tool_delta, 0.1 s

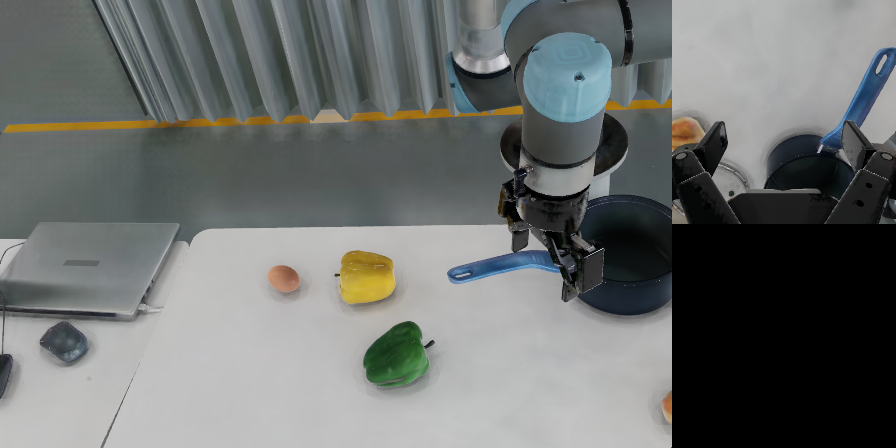R 115 713 619, -7 100 6, -47 -8 88, 88. Camera 904, -14 68 72, 98 19 0

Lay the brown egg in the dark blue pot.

R587569538501497534500
